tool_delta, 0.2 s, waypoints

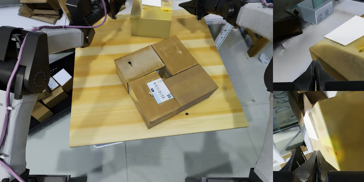R 179 419 576, -50 41 76, 20 91 -36, 0. L -54 417 601, 71 -12 70, 71 10 -70, 0. Camera 548, 0 90 44, 100 0 0

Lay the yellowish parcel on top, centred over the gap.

R501503500500500500500 L497500499500500500501
